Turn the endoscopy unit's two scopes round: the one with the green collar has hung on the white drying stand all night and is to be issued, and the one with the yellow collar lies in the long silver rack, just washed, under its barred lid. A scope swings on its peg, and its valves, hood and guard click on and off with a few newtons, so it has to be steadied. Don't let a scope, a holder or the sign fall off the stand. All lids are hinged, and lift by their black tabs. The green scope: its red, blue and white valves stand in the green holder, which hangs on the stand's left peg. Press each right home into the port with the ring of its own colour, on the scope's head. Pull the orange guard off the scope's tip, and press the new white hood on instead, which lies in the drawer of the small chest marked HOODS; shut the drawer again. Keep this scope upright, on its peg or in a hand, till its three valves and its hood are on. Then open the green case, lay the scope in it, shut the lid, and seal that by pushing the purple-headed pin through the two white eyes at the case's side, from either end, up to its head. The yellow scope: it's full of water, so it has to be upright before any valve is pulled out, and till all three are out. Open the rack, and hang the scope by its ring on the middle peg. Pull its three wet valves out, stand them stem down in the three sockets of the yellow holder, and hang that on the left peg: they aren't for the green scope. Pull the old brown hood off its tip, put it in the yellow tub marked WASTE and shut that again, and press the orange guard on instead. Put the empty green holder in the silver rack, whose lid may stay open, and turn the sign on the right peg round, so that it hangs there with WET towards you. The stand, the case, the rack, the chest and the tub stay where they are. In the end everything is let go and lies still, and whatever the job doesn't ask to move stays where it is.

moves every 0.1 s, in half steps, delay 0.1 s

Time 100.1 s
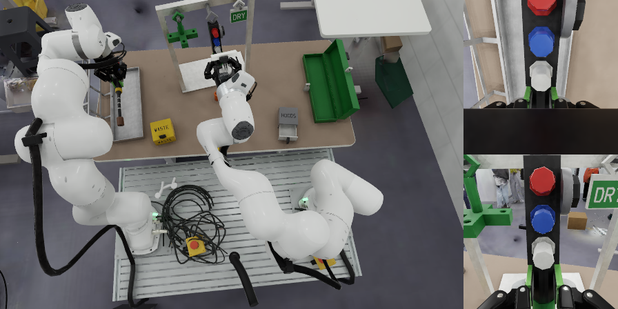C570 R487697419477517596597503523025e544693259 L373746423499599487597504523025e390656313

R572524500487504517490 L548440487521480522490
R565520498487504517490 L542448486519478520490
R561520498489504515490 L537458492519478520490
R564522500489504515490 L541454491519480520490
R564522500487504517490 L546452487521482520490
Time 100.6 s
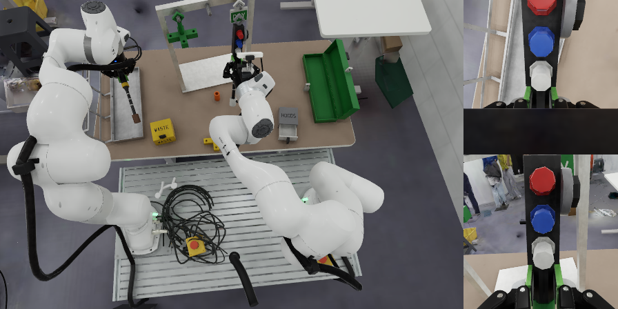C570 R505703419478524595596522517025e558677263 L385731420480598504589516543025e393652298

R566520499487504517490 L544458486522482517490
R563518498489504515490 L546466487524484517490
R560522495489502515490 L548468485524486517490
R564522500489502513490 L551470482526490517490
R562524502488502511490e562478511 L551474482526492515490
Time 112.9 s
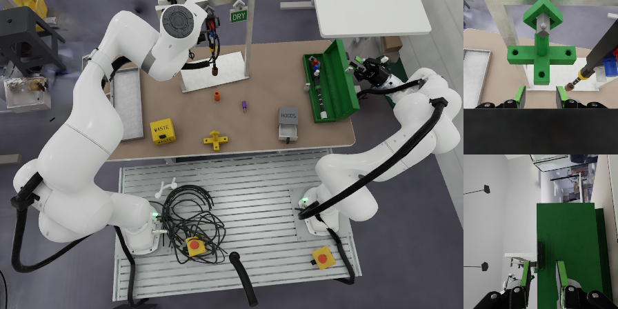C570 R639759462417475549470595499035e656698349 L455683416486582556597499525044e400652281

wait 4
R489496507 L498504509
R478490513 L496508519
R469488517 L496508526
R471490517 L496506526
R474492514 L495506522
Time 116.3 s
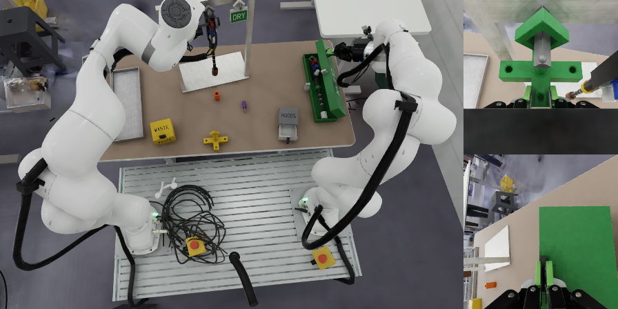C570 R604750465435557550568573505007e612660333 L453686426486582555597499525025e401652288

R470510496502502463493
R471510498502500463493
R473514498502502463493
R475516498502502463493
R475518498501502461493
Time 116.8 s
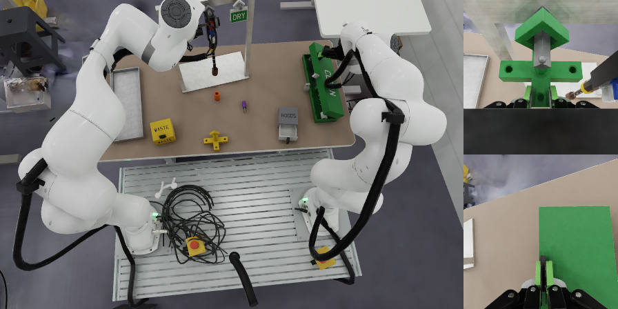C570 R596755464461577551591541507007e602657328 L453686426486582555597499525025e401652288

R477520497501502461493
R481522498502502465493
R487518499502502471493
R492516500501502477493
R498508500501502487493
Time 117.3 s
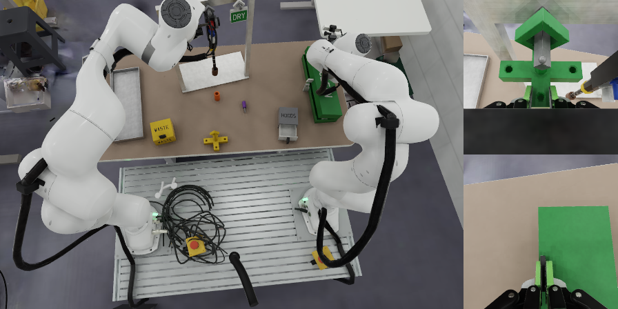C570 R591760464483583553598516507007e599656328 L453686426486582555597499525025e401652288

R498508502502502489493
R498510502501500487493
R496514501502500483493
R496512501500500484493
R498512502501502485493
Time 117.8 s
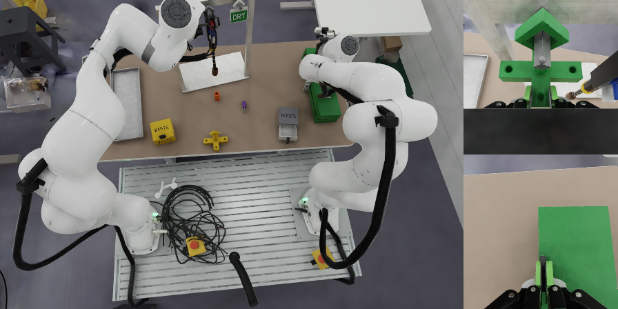C570 R589762464492584553600505508007e599656329 L453686426486582555597499525025e401652288

R500508502502502489493
R502504502
R502502502
R504500501
R505500503
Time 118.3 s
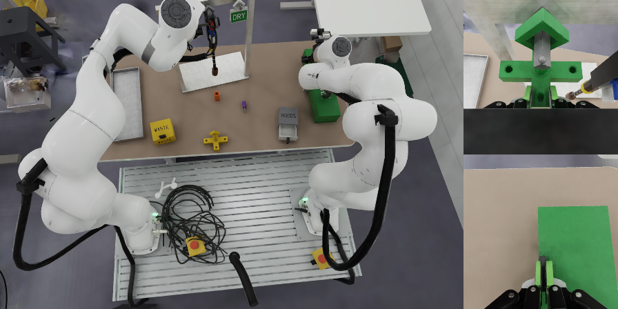C570 R589763464496584554600500507007e599657329 L453686426486582555597499525025e401652288

R504500501
R504500501
R502500502
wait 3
R502502502500500500529 L501500496
R500502502500500500529 L501500494
R500500500500500500529 L502502491502500500490
R496498499498500500519 L502502491
R496476482498500500510 L503502487
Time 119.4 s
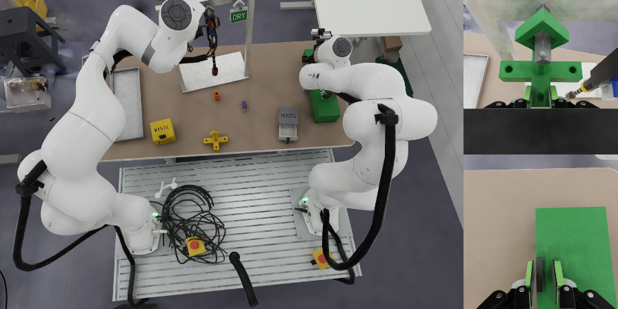C570 R590763464496584554600500507036e598656328 L453686424486582556597499525025e401652286

R499452467 L503500485
R486454458497490497500 L504502483
R470476460495482495500 L506502480
R452500468495476495500 L506502480
R445506467494472491500 L504500481
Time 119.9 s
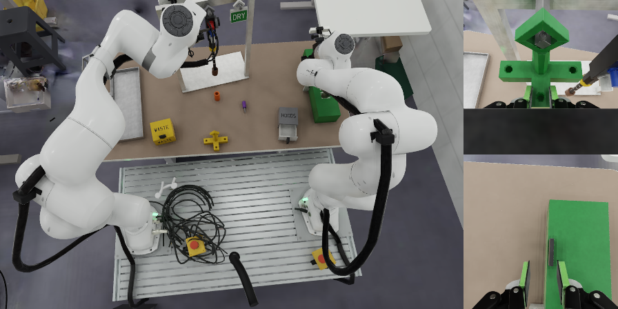C570 R582756455492586550598496521037e593654318 L455686420486581557597499525025e400652282

R438508463492470492500 L504502483
R441508464492470492500 L504502483
R443508468492468492500 L507502470
R441508468491468490500 L509502459
R441506466494470491500 L510500463
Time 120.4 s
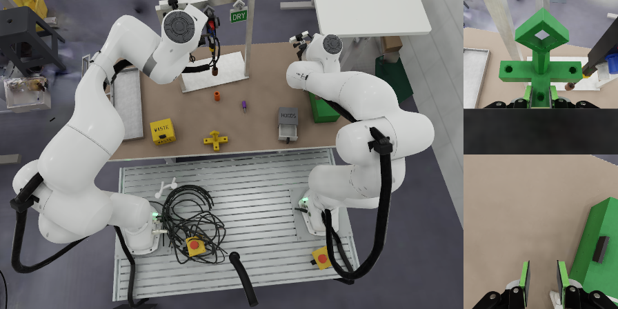C570 R566758446487590541586490550036e591654315 L456686413486581557597499525025e400652278

R443506468494470491500 L506502474
R443508466493470489500 L505504485
R443510468493468489500 L505502485
R441508468495468489500 L503500485
R443508468495470489500 L502500489
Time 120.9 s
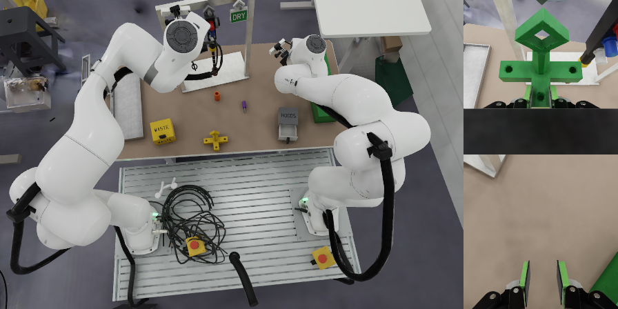C570 R550760438485594532566485574036e589654314 L457686409486581557597499525025e399652275

R443508468495470489500 L501502494
R441508468495468489500
R442510470497468488500
R442512470497468488500
R444512470497468486500
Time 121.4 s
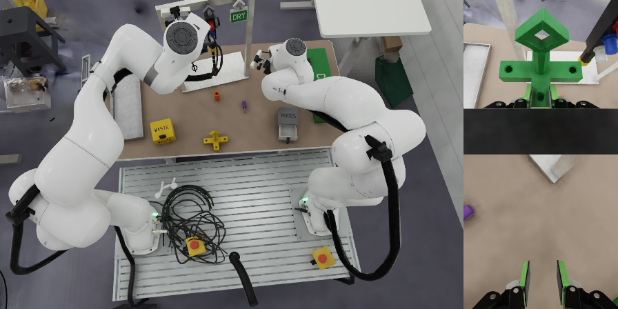C570 R535763429488596525538481590036e587654314 L457686409486581556597499525025e399652274

R444512470497468486500
R442510470499468488500
R444512470499466488500
R469506482498482492500
R472506486499486494500
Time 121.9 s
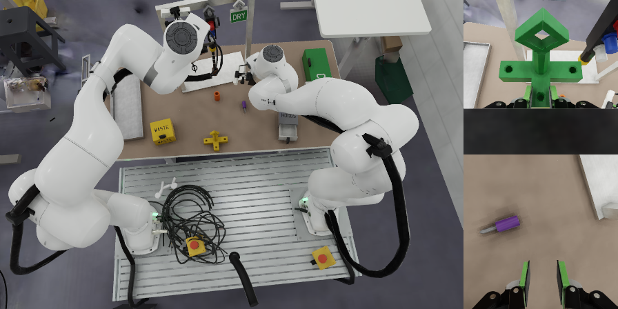C570 R522765422491597522512479597036e586655317 L457686408486582556597499525025e399652274

R470506486498480492500
R460510478498480492500
R479504490499490496500
R488504494499492496500
R483504489499488496500
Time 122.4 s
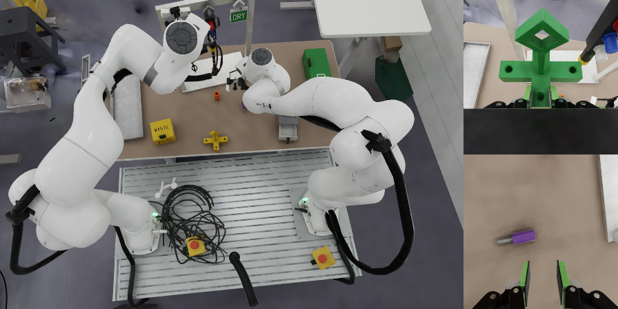C570 R516766419493598521499479598036e585655319 L457686408486582556597499525025e399652274

R479504488499490496500
R486502491499492496500
R488504494499492496500
R486504493500492498500
R488504492500494498500
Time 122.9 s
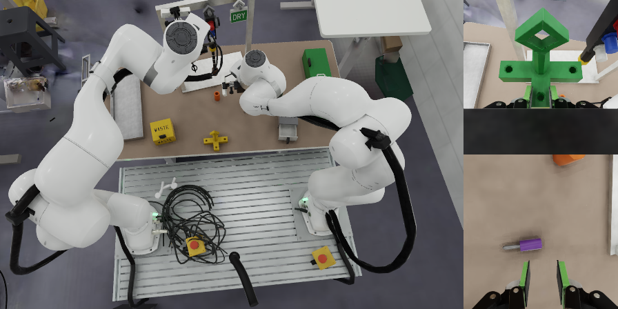C570 R512767417494598520490480597036e585655321 L457686408486582556597499525025e399652274

R488502492499494496500
R493502495501450487500
R498500498502412483500
R502500500500442490500
R502500500502436489500
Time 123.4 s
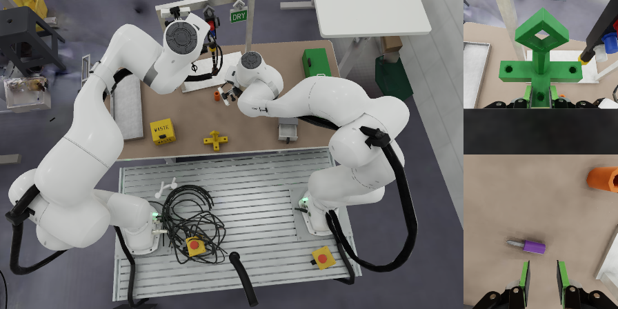C570 R511767416495598519450481584036e584656321 L457686408486582556597499525025e399652274

R498500498504410483500
R502500498502440489500
R504500501502438489500
R500500498502412483500
R502502498502440489500
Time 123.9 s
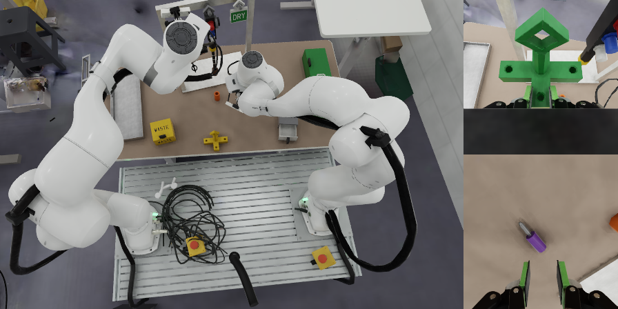C570 R510767416495598518404491526036e585656321 L457686408486582556597499525025e399652274

R502500500502436489500
R500500498504404483500
R502500498502440489500
R502500498500484498500
hold
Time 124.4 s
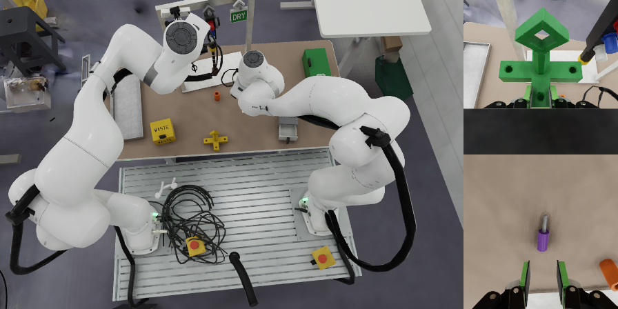C570 R511767417495598517402499478036e585656321 L457686408486582556597499525025e399652274

hold
hold
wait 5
R502522502500504500500 L478518501498502498490
R500544502500510500500 L455536500496506499490
R499558504500512500500 L443544501497508497490
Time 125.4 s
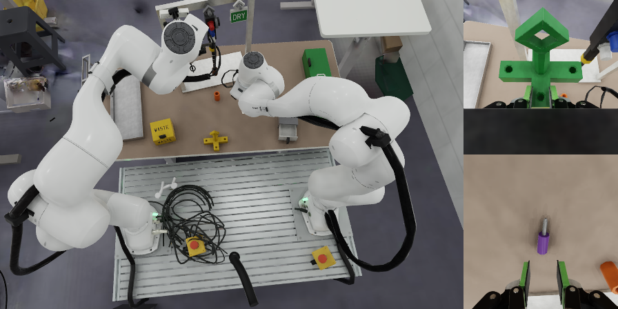C570 R511773416496598517401499483036e585656324 L451691409488583554597499523025e397653272

R497552507500510500500 L450540497497508497490
R499538506 L452540497496506499490
R499530504 L449540501496506499490
R498516502502502500464 L449540503497506497490
R498506502502502500464 L449540503497506497490
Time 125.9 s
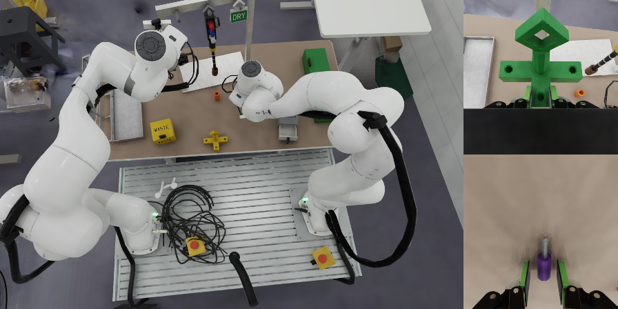C570 R511781417496598518401499487029e585658331 L437701408492585551598498518025e393653266

R498500500500500498466 L452540505498506498490
R500500502500500498477 L453540509498506498490
R500500502500500498484 L451538511
R500502502500500500484 L451538511500504500490
R500502502500500500484 L452538513
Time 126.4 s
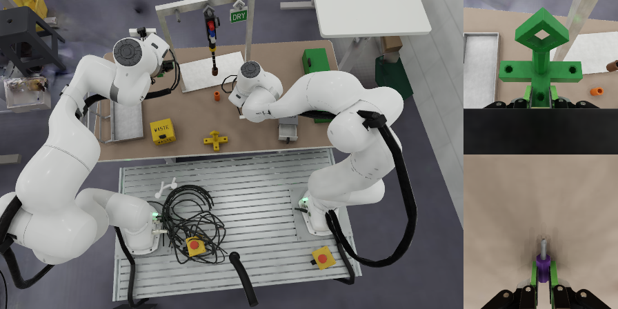C570 R511781417497598518401499487016e585658331 L423712411495587550599498514025e390654265

L450538515502504500490
R498470500 L449538520
R500442500 L452540521
R508428500499500496490 L452538525504502501490
R515442501499500494490 L451538528
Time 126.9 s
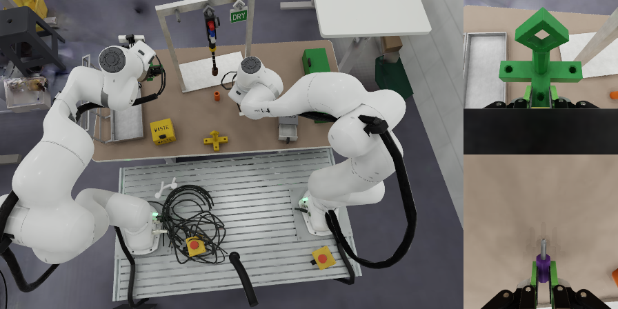C570 R511771417498598518401500487016e585657327 L411721415496586551599497512025e388653267

R530468514499500488490 L450540526
R546482522500500484490 L452538525502502502490
R556494528501502477490 L453536527504502501490
R560502531501502475490 L450538526504502501490
R561506533502502473490 L451540528504502501490
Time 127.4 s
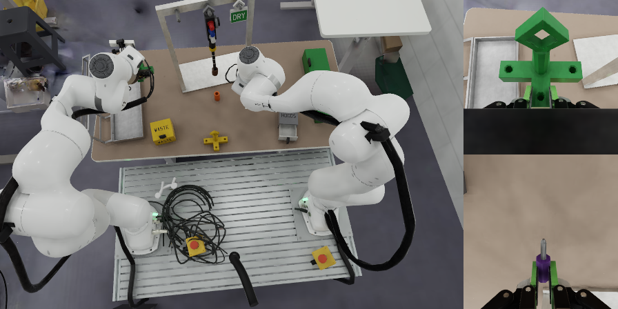C570 R523767423515597518402517488016e586657326 L398732421497585553599498510025e388652273

R561504533502502475490 L453538529
R559504532502502475490 L453538527504502501490
R561504533500502473490 L453538527
R561504535500502473490 L452540525504502501490
R559502534502502475490 L455538527
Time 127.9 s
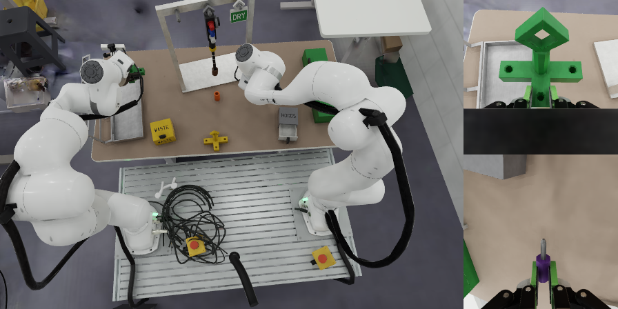C570 R540768432538590519409540489016e587659334 L385742427496583555600498509025e387652283

R559502534502500475490 L455538527504500501490
R560502531502500473490 L455540527
R561504533502502473490 L459544528504502499490
R561502533502502475490 L461546527
R559502534501502475490 L465550524
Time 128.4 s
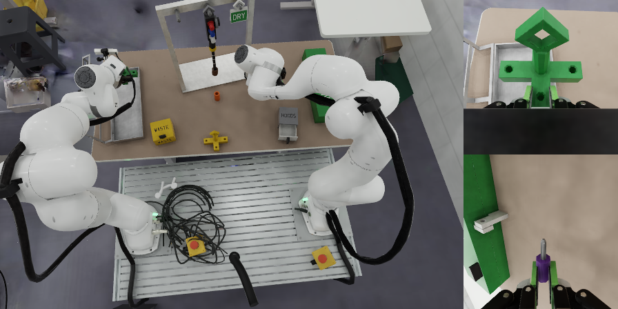C570 R557769441559578520422562491016e586664343 L373754433497582557600498508025e387652295

R559502534501502475490 L466552524
R559504534500502473490e486520528 L478540519
R559502532502502475490e485520524 L485528516
R531498518501500485490 L492510508
R528498516501500487490 L491508506
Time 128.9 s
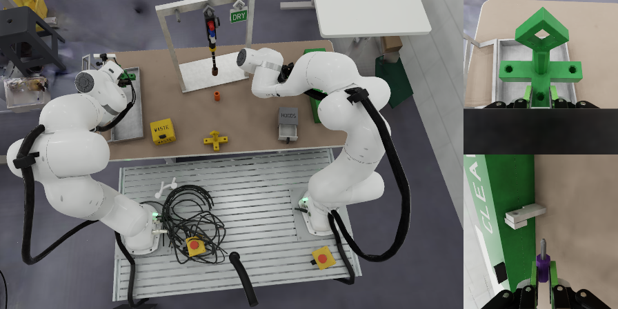C570 R572770449575563520437577493016e585669351 L367763436497582557600498508025e391654307

R535498517501500485490 L493510506
R537504520501502485490 L494514508
R520504514500502492490 L498508509
R514496509503498493490 L497504507
R516496507503498493490 L497502503
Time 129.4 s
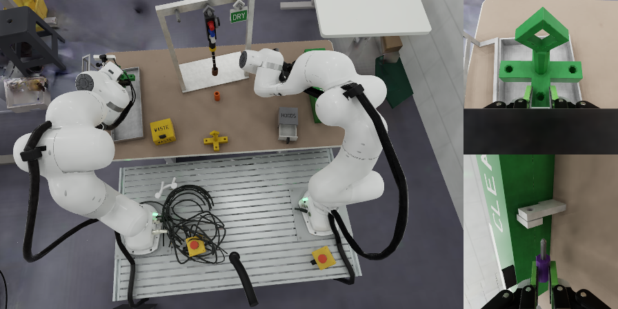C570 R579770453581555521445583494016e584671354 L366765437497582557600498508025e393655310

R522500505503498493490 L498504502
R515502505 L499504504
R511502504502498498490 L497502505
R513500505501498496490 L497502505
R515502505503498495490 L499502504
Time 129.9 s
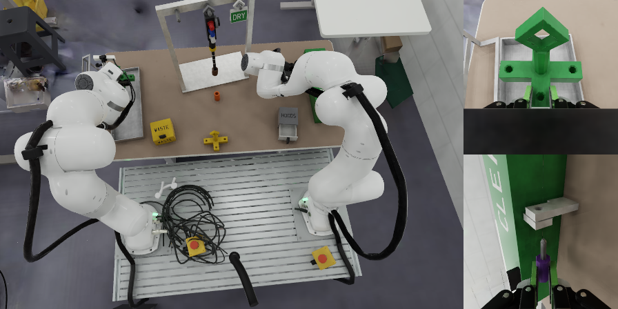C570 R583770454583551523449586495016e584671354 L366766437497582557600498508025e393655310

R511502504 L498504502
R504500501 L498502502
hold
hold
hold
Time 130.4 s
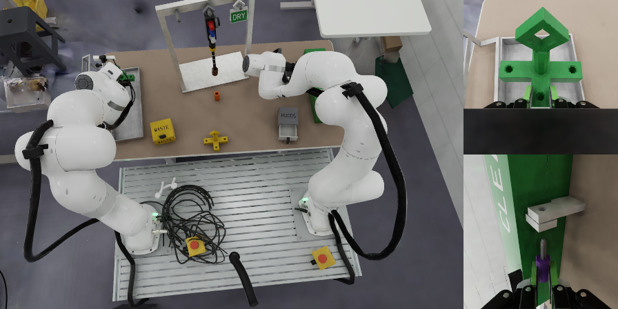C570 R584771455583550524449586495016e585671354 L366766437497582557600498508025e394655311

hold
hold
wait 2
R506504492 L500512502500500502490
R511508485 L500524502
R510506481 L500530502
